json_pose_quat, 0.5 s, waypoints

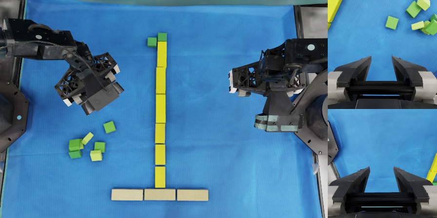R 41 -220 164, 0 -1 -100, 0 100 -1, 47. L 50 166 95, -20 -10 -98, -60 80 4, 41. Camera -158 8 801, 23 -2 -97, 0 -100 2
{"right": {"position": [0.041, -0.220, 0.164], "rotation": [0.002, 0.002, 1.000, -0.006], "gripper": 0.047}, "left": {"position": [0.050, 0.166, 0.095], "rotation": [0.110, 0.319, -0.941, 0.018], "gripper": 0.041}}

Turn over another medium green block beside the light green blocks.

{"right": {"position": [0.041, -0.220, 0.165], "gripper": 0.048}, "left": {"position": [-0.053, 0.236, 0.097], "rotation": [0.160, 0.105, -0.981, 0.008]}}
